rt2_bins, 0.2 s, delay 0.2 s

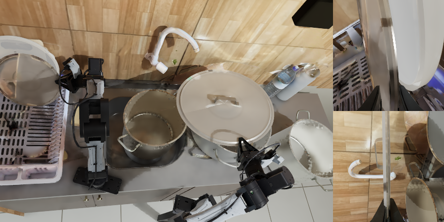R 206 -230 391, 91 36 -21, -15 -20 -97, 3. L 333 526 155, -12 93 -34, 92 -3 -39, 19. Camera -188 134 1161, 47 -9 -88, 23 -95 22

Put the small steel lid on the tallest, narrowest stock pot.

0 142 104 113 129 122 111 255 117 125 133 131 130 139 243
